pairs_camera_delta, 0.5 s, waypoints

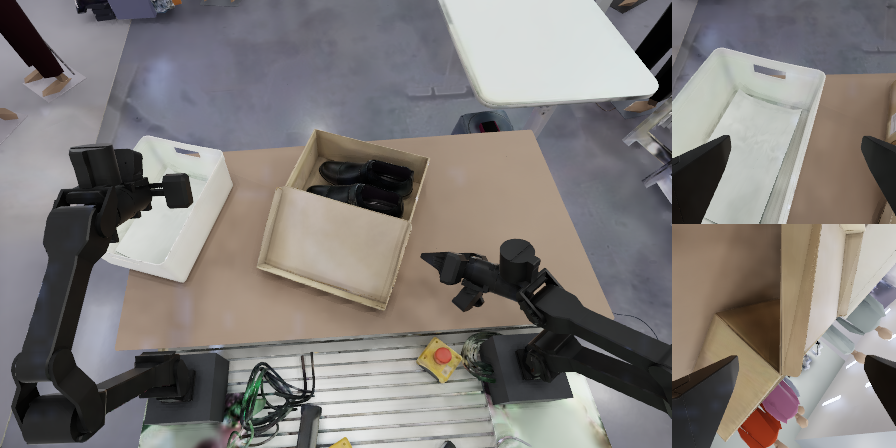R 218 73 839, -75 -27 61, -61 -8 -79, 81. L -362 -81 761, -1 -35 94, 100 -5 -1, 86. Camera 902, -2 -49 -87

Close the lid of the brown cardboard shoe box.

R: position x=-79 y=-21 z=+41 rotation rx=-2.0 ry=-7.8 rz=-5.4 grip=+5 | L: grip=+1
